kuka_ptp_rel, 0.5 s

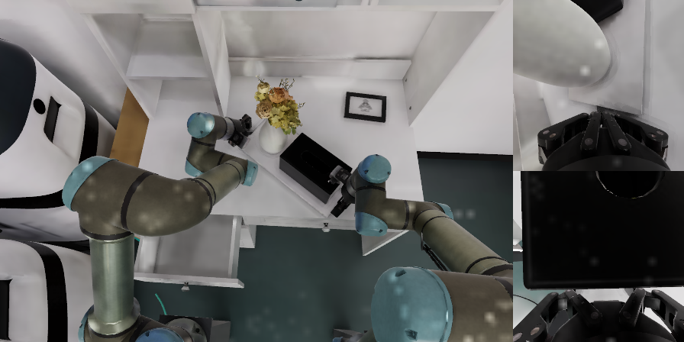R joints 87 -73 127 -145 -87 126, 468 -181 5, 4 6 -100, 79 -62 0, 88. L joints 73 -49 102 -176 -105 -71, 724 161 16, 42 -39 -82, -65 51 -57, 1. Camera 121 41 1057, 39 7 -92, 7 -100 -5

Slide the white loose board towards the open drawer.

R: PTP_REL {A1 -0.13, A2 -0.86, A3 0.92, A4 0.50, A5 0.31, A6 -9.58}
L: PTP_REL {A1 -0.92, A2 -6.14, A3 14.64, A4 -10.42, A5 5.87, A6 -8.77}
L: GRIP(0.9)
